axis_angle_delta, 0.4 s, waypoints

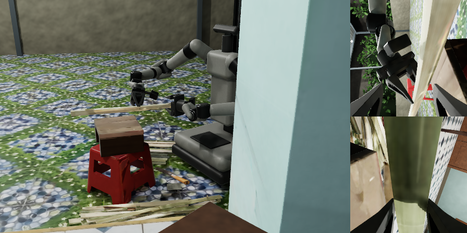R 524 -44 472, 39 76 -52, 9 53 84, 34. L 401 36 495, 20 -98 -8, 2 8 -100, 56. Camera 1286 1455 1032, -52 -78 -34, -84 55 0

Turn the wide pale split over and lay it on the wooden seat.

right position: 2.4 -1.9 -2.4; rotation: -0.98 0.19 -0.03 27.8; gripper: 0.0
left position: 0.0 0.0 0.0; gripper: 5.6
